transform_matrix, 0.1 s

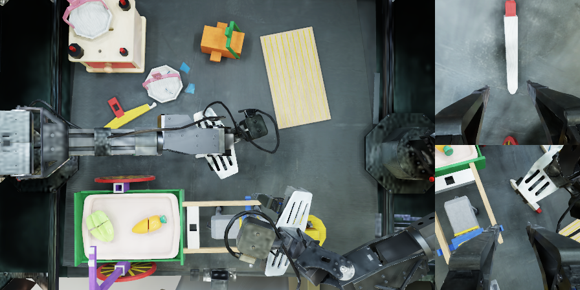R -102 -64 231, 31 52 -80, 94 -30 16, 31. L 17 23 63, -1 3 -100, -92 -40 0, 44. Camera -3 0 852, 3 1 -100, 0 -100 -1
right matrix: 0.156 0.939 0.308 -0.102 0.797 -0.304 0.521 -0.064 0.583 0.164 -0.796 0.231; gripper: 0.031
left matrix: 0.403 -0.915 -0.010 0.017 -0.915 -0.403 0.027 0.023 -0.028 -0.002 -1.000 0.063; gripper: 0.044

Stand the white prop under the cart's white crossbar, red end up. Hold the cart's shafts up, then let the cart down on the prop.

right matrix: 0.041 0.959 0.281 -0.147 0.814 -0.195 0.547 -0.047 0.580 0.207 -0.788 0.241; gripper: 0.030
left matrix: 0.408 -0.913 -0.009 0.016 -0.913 -0.408 0.006 0.018 -0.009 0.006 -1.000 0.075; gripper: 0.043
